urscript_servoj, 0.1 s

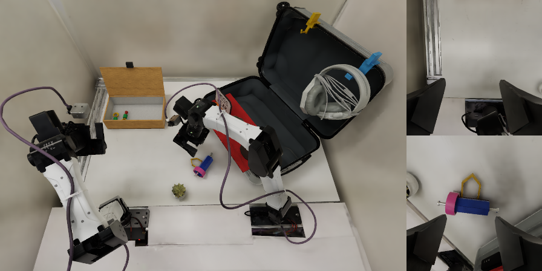R joints 48 119 108 -68 -9 -12, 260 15 123, 2 24 -97, 88 -47 -10, 72. L joints 30 55 76 -73 18 22, 192 369 278, 67 2 -74, 3 -100 -1, 80. Camera -180 5 950, 52 -2 -86, -2 -100 2
servoj([0.8376, 2.0760, 1.8846, -1.1914, -0.1524, -0.2088]) # right
rq_move(42) # right
servoj([0.5300, 0.9576, 1.3321, -1.2730, 0.3220, 0.3874]) # left
rq_move(21) # left

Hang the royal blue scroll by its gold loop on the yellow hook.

servoj([0.8737, 2.1720, 1.9398, -1.2627, -0.1044, -0.1547]) # right
rq_move(40) # right
rq_move(18) # left
